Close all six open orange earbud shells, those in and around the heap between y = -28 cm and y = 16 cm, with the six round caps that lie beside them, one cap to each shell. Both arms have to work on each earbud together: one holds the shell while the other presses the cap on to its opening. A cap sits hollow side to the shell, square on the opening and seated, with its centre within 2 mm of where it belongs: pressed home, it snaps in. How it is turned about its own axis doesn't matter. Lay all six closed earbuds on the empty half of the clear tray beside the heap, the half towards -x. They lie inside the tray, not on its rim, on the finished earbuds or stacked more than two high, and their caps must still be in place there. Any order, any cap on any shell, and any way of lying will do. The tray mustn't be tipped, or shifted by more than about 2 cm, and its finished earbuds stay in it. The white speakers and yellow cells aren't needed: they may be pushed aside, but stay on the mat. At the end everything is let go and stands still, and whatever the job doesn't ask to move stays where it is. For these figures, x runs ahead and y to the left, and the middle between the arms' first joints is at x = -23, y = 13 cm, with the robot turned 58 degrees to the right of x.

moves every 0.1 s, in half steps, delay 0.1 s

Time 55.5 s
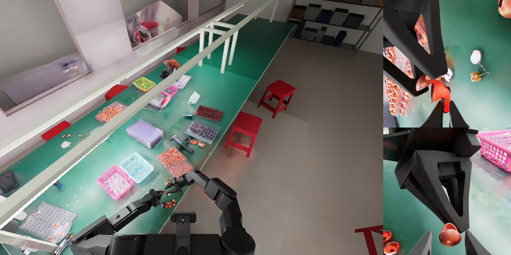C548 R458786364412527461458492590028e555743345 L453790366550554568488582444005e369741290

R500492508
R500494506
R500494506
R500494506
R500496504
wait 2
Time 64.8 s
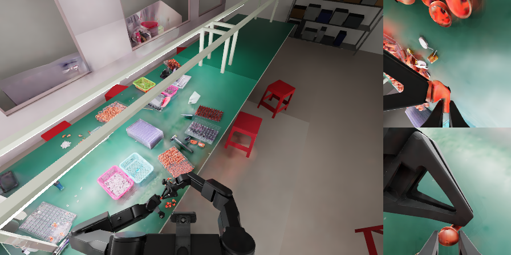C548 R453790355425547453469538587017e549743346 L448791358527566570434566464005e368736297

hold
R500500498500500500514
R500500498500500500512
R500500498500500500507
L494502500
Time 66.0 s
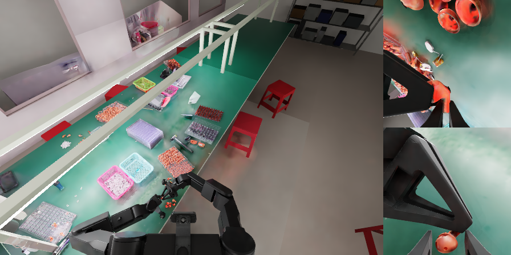C548 R453790355426547453469538587028e550743346 L450791358529565570435568465005e368737297

R521484515 L482514493
R523484521 L482514493
R523488523 L482516493
R519492521 L482518491496498504500
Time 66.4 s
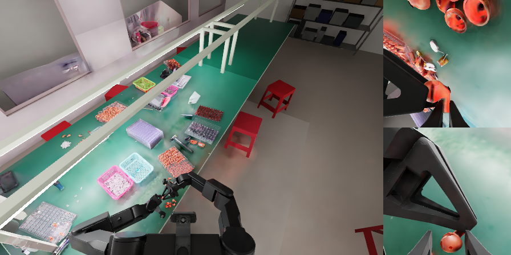C548 R454788354426546452468539586028e551742346 L450790358530563571436569466005e368736297

R517494519 L482518491496498504500
R515494519 L482518491496498506500
R515494519 L482520491496498506500
R515494519 L488516491
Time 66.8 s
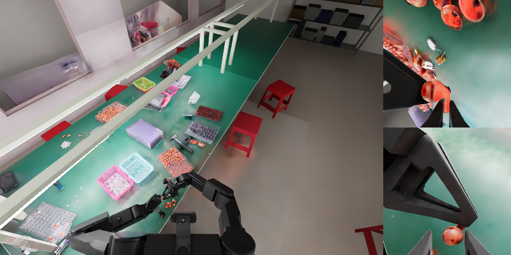C548 R455788355426546452468538587028e552742346 L449791358530564571436568466005e368736297

R513496515 L494510492
R506498508 L498504496
hold
hold
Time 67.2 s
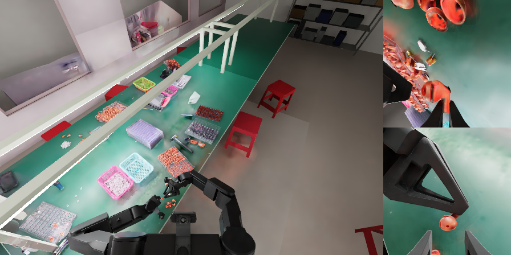C548 R456787357425547453469538587028e553741347 L448792357529565570435567465005e368736296

hold
R526498499 L481480513494494496500
R552498496 L463460526490486492500
R586502494 L443424557489476486500
R600504489 L441398577491472482500
R601502481 L463394600491464480500
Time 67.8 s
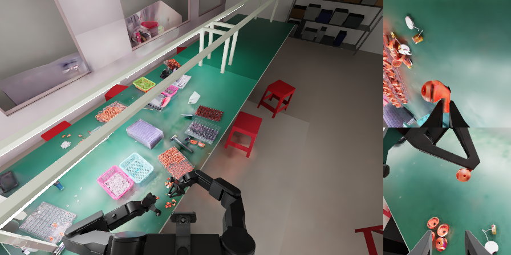C548 R468786357425548454469537588028e563740345 L440788359525574563444564447005e365731295

R601502475 L481410605483458479500
R565500467 L527440615481456475500
R528496461 L559462615481452471500
R482492461 L583484608477454469500e603582597
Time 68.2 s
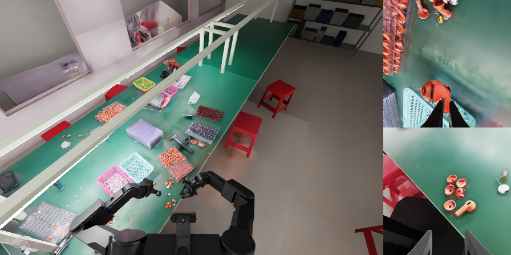C548 R485785355426549455471537588028e578737341 L437776375516581556472558423005e369733304

R456494464 L583494602473454469500e606564593
R467502475 L591498604472452467500
R473502477496496504500 L593500602473452471500
R485506481 L604506593471454469500
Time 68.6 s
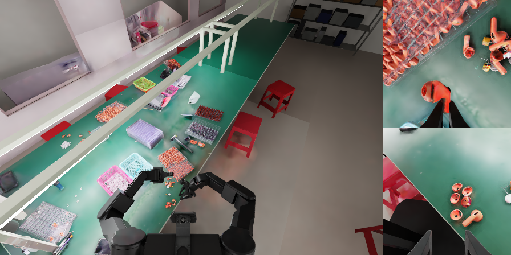C548 R482783353425549455471536589028e579738341 L451778390515588545506544411005e387745319

R489508482 L610508591471456469500
R489508482 L606512583471460471500e608486579
R489508484 L600510580473462473500e602474575
R489506486 L579508566479470483500
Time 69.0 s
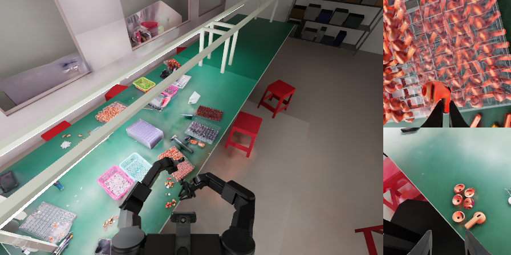C548 R482783352425548454470537588028e579738341 L472783407521593529545517413005e411748334

R492502492 L574508551481474483500
R498502498 L564504537485482485500
L550494538489484486500
L529496529496490490500
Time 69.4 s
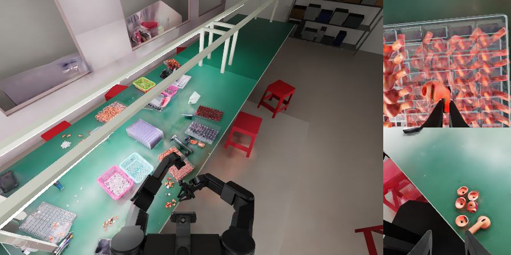C548 R480784351425548453469537588028e578739340 L483788414524595522558504419005e424746342

L521502517500496494500e513480515
L512506509e503484512
L508502508
L503494512
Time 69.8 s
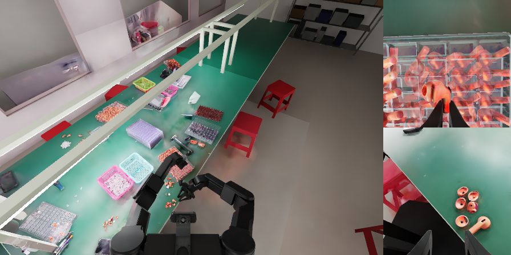C548 R480784351425547453469537587028e578739340 L487792416526594520562500422005e427744344

L503492514
L503492512
L502492508
L502490508
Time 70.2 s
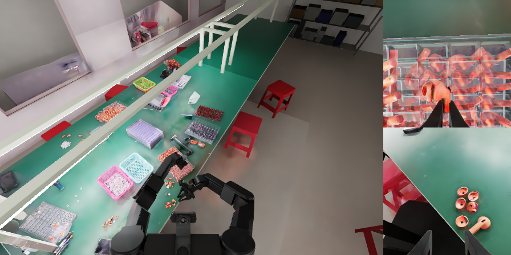C548 R480784351425547453469537587028e578739340 L487793417527594521562500421005e427743344

L502490508
L502490508
L502490508
L502492508
L504492506
L506492504
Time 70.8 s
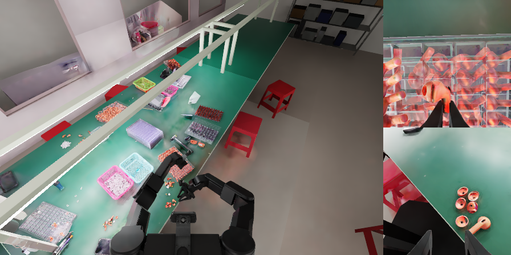C548 R480784351425547453469537587028e578739340 L486793418526594521563500422005e427743345

L504492502
L504492502
L506492502
L504494502
L504496500
hold
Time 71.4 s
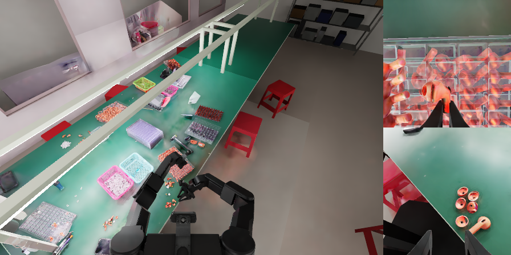C548 R480784351425547453469537587028e578739340 L486792418526594521563500422005e427742345

hold
hold
L502500500500502498523
L502500500500500498523
L500502500500500500515
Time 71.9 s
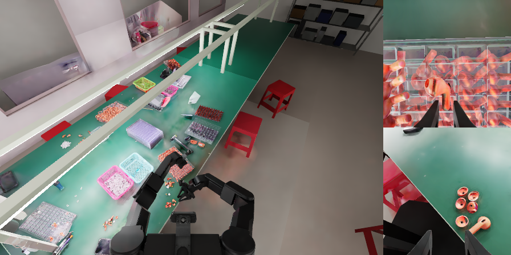C548 R480784351425547453469537587028e578739340 L487792418527594521563500422019e427742345

hold
hold
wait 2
L498480498
L496458496
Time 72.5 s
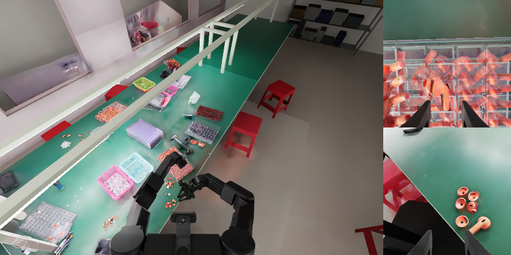C548 R480784351425547453469537587028e578739340 L486792418526594521563500422027e427743345

L489452476504500494500
L476460461506496492500
L452492420506494490500
L451522384503496486500e403570402
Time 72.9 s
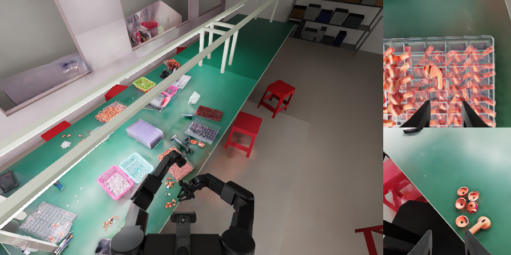C548 R480784351425547453469537587028e578739340 L486782415528593523563501422027e424744343

L450524366507498484500e395566387
L442510371512500489500
L454504366511500485500
L456504364509498484500
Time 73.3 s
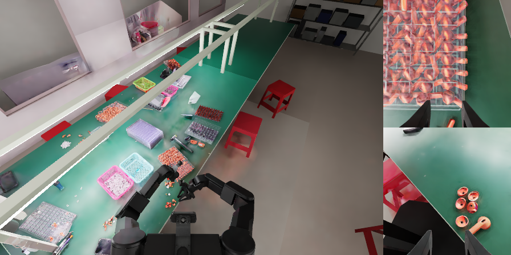C548 R480784351425547453469537587028e578739340 L475786390536589529566497425027e403757320

L448506364507496486500
L444506366507496486500e412498364
L446506370507496486500e416484364
L444508370505496488500
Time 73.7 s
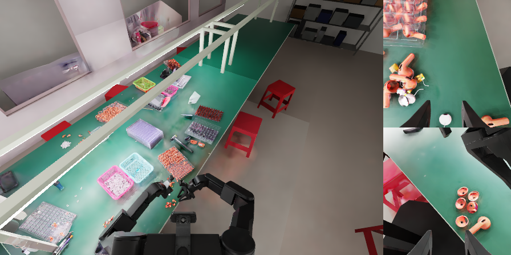C548 R480784351425547453469537587028e578739340 L466788366545582535568494427027e389761295

L455506390504496490500
L462506406504498494500
L469500433504498494500
L469504441502498498500
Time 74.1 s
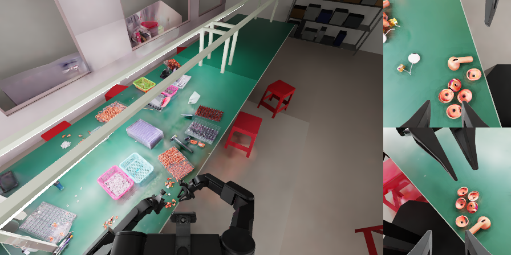C548 R480784351425547453469537587028e578739340 L460789348552576539569490428027e378756275

L484512467
L497520484
L506520500
L508522504
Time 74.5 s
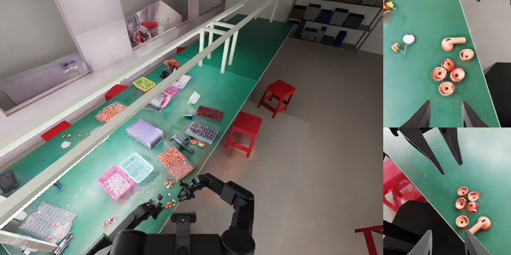C548 R480784351425547453469537587028e578739340 L457790341552575541569491428027e375752268

L510524502
L506518506
L502510506
L500506506
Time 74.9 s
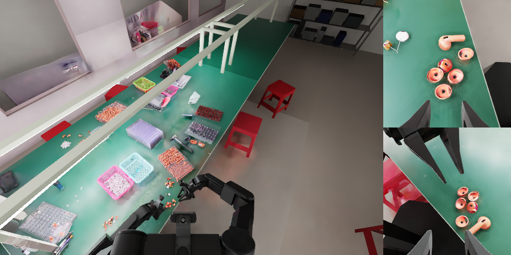C548 R480784351425547453469537587028e578739340 L458793342552575540570490429027e377754268

L498506502
L500506502
L500504502
L500504502
hold
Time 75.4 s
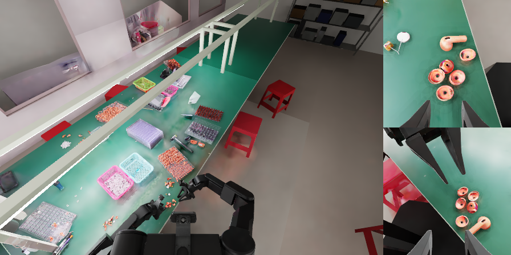C548 R480784351425547453469537587028e578739340 L458793342552575540570490429027e377755268

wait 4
L506508506
L511514512
L511514512
L506512508
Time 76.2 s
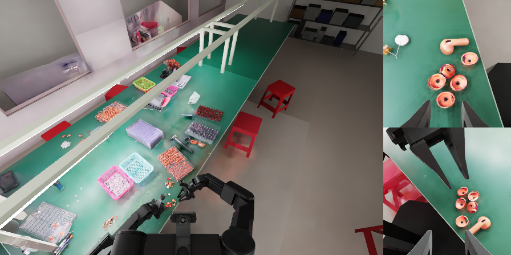C548 R480784351425547453469537587028e578739340 L460795343552575540570491429027e379756269

L504512506
L508514506
L506510504
L502510502
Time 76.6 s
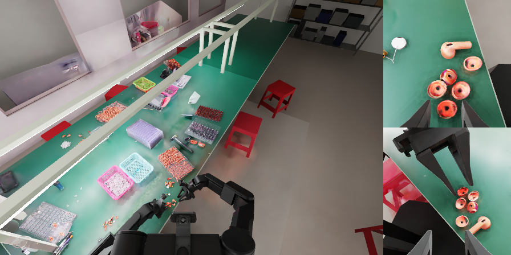C548 R480784351425547453469537587028e578739340 L461797345552576540570491429027e380758270

L500510500
L500508500
hold
hold
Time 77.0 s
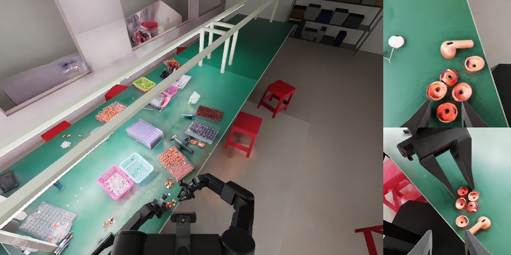C548 R480784351425547453469537587028e578739340 L461799345552576540570491429027e381758271

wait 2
L500500500500502500495
L500500500500502500495
L498500502500500500494
L498500500500500500494
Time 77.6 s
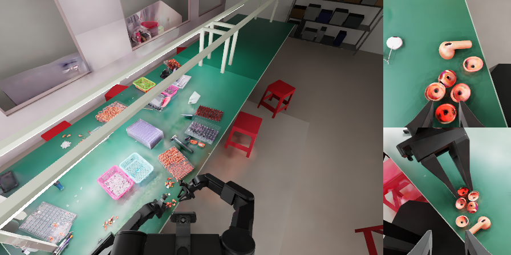C548 R480784351425547453469537587028e578739340 L462799345552575540569491428021e381758271

L498500500500500500494
L498500500500500500494
L498500500500500500494
L498500500500500500495
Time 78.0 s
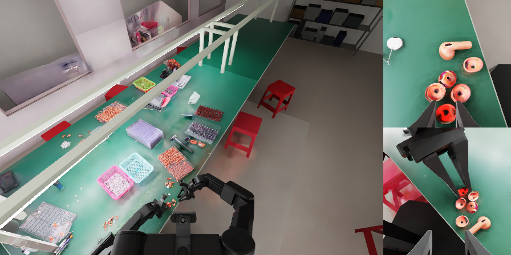C548 R480784351425547453469537587028e578739340 L462799345552575540569491428017e381758271

L498500500500500500507
L496484496
L492466494
R490498506504512510500 L488454501494498490500
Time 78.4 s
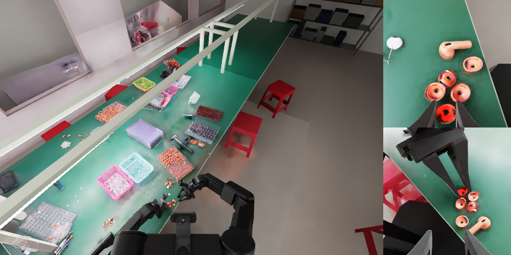C548 R480784351425547453469537587028e578740340 L462798344552576540569490428017e381758271

R483496513509522520500 L485448513489494480500
R480488511513528529500 L479460531485488477500
R479482517518534533500 L480466541479486471500
R479478523518540539500 L474474551472482467500
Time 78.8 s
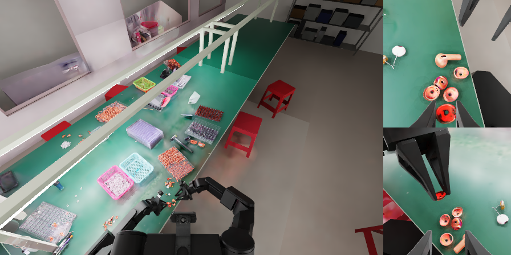C548 R476784353415540467477529593028e579746334 L461791345561571534568473432017e379756271

R481480523518542539500 L471478557468480463500
R479480523518544539500 L473476557468480461500
R475478521520542541500 L475478557468480459500
R467472516518538541500 L480476555468480457500
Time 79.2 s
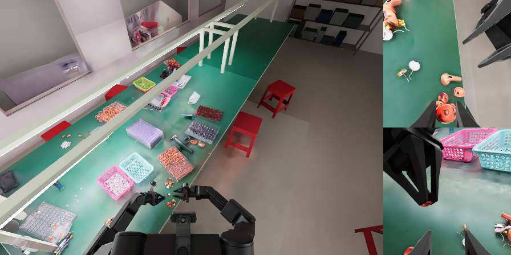C548 R471782360401514505507511599028e580761317 L457784355578557525561437453017e379756276

R465474514516536537500 L479478557466478458500
R473478513515530531500 L480478553468480461500
R479484513513526525500 L482480547472482465500
R479488517507516516500 L486482537479486471500
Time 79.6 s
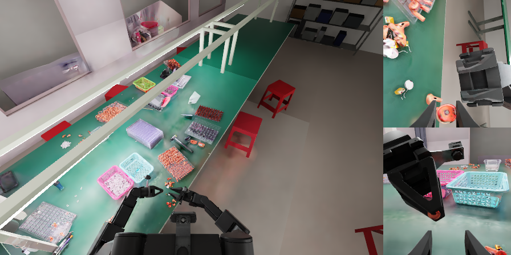C548 R465778363405486530529504596028e572771306 L454779364589538524543412478017e383759279

R477496515502508506500 L487484533483488477500
R481496515e474508503 L495486522487492483500
R483494513 L501488518491494486500e522518503
R487492515 L508492508496496490500e520516499
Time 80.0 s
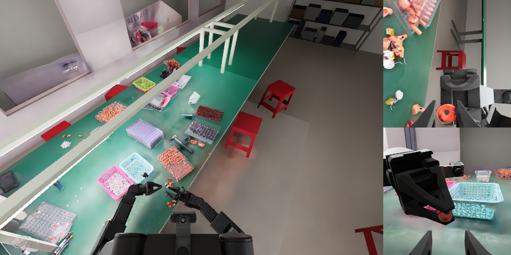C548 R461777365408481534534504594028e567773304 L452777368592529526532406491017e385761281

R490496510 L512494503500496494500
R496496510 L506498498
R500496508 L504498496
R500496508 L504498496
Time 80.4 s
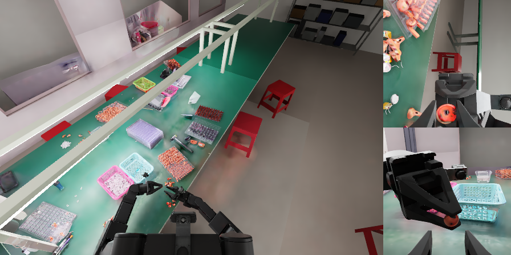C548 R458777365408481535534505594028e564774304 L453777370593527527529405494017e387763281

R500496508 L504498496
R500496508 L504498496
R500494506 L504498496
R500494506 L504496498
R500494506 L504498498
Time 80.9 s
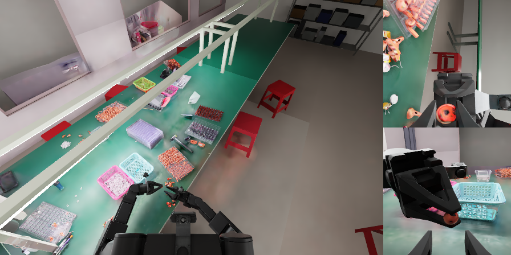C548 R458777365408481535535505594028e564774304 L453777370593526527529405494017e387763281

R500494506
R500496504
hold
hold
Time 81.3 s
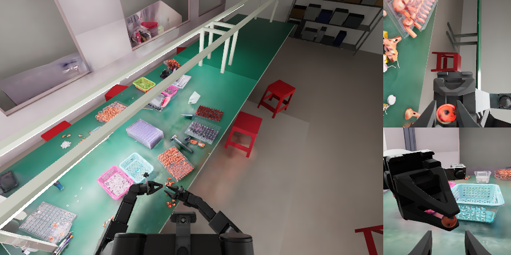C548 R458777366408481535535504594028e564774305 L454776370593526527529404493017e387763281

hold
R496500502
R490500504
R486500507
R484502507
R486502505
R486502503
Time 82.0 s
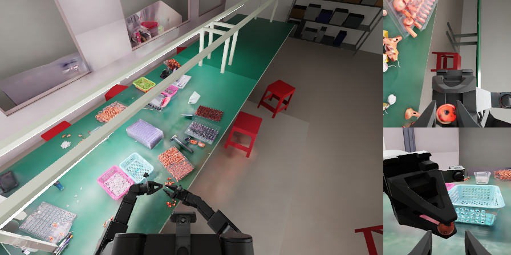C548 R456776368408481535535504594028e562774306 L454776369593526527529404494017e388763281

R484500501
R482500501
R486502501
R492502498
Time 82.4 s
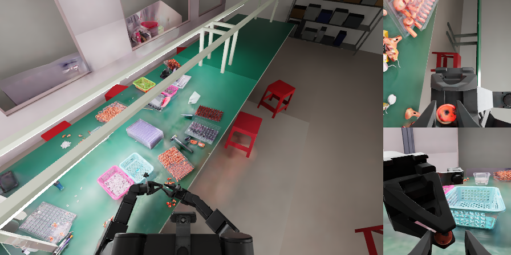C548 R454776369409480536535504593028e560773308 L454777369593526527529404494017e388763281

R498504498
R498504498
R498504498
R498504496
R498502496
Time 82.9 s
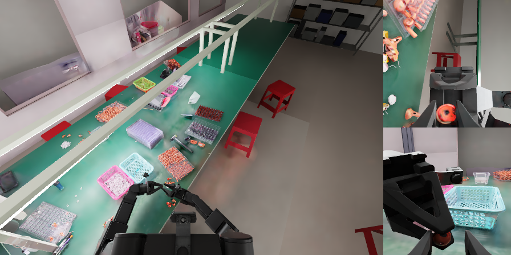C548 R453776370409481536536504593028e559773308 L454776369593526527529404494017e388763281

R498502496
R498502496
hold
hold
hold
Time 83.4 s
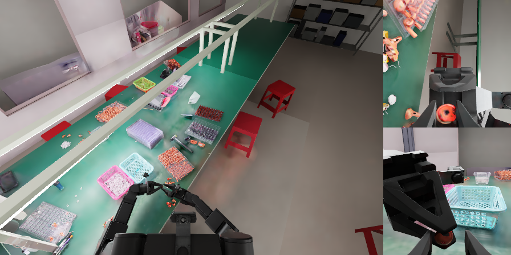C548 R453776369408481535535504593028e559773308 L454776369593526527529404494017e388763281

hold
R498500496
R498500492
R496500490
R496502490
R498500492
R498498494
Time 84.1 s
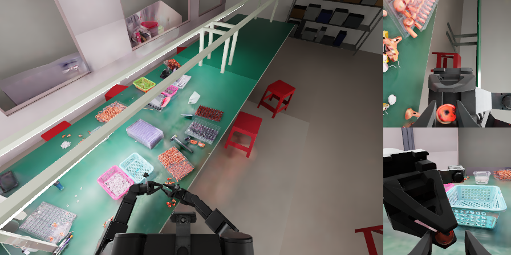C548 R453776369408481535536503593028e559773308 L454776369593526527529404494017e388763281

R498500494
R500500494
R498500494
R498498494
R498498494
R500498494
R500502496
R500504498
hold
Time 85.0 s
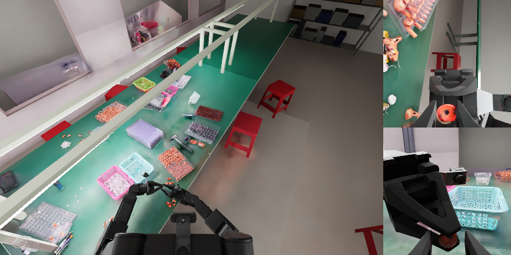C548 R452776369408481535535503594028e559774308 L454776369593526527529404494017e388763281

hold
R504506500
R506512500
R506510500
R504512502
R504510502
R504510502
R504508502
R504508502
R504508502
R504506502
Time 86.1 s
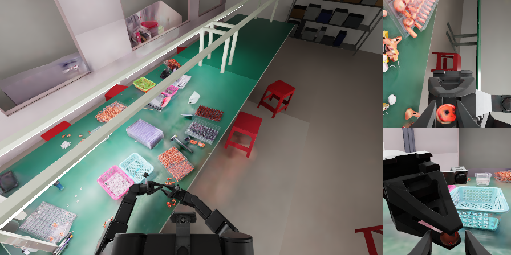C548 R452776368409480535535503594028e559774308 L454776369593526527529404494017e388763281

R504504502
R504504502
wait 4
R500500500500498500495
R500500500500498500495
R500498502500500500494
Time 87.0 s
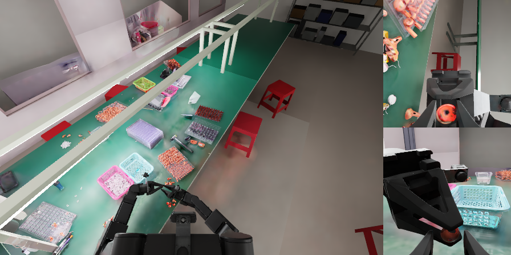C548 R452777368408481535535504594025e559774308 L454776369593526527529404494017e388763281

R500496504500500500494
R500496502500500502494
R502494504500500502494
R500496502500500500494
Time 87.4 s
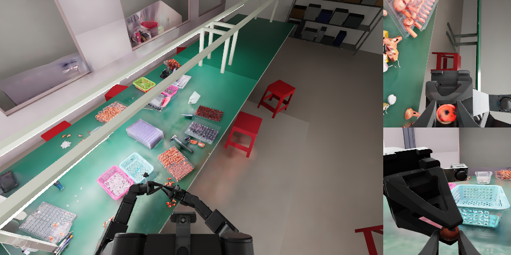C548 R452777368408481535535504594015e559774308 L454776369593526527529404494017e388763281

R500496500500500500495
R500496500500500502495
R500498500500500500495
R500498502500500500507
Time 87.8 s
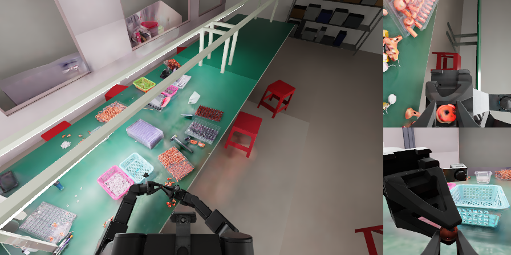C548 R453777368408481535535504594013e559774308 L454777369593526527529404494017e388763281

hold
hold
hold
hold
L498498502500500500514
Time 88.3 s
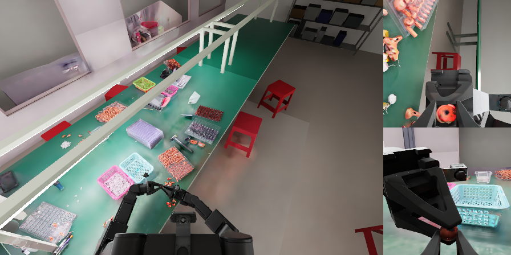C548 R453777368408481535535504594013e559774308 L454777369593526527529404494017e388763281

L498498502500500500511
L498498502500500500506
hold
hold
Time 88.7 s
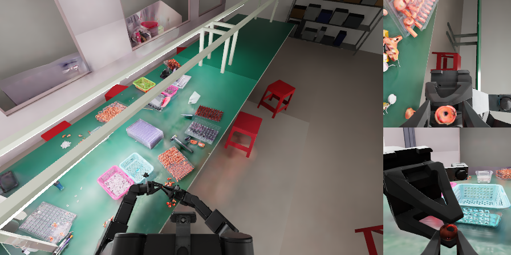C548 R452778368408481535535504594013e559774308 L454777369593526527529404494027e387763281

hold
L482496501
L464492502
R510500496 L460498508507502512500
R518498489 L459506512511504526500
R525496487 L477514515514508539500
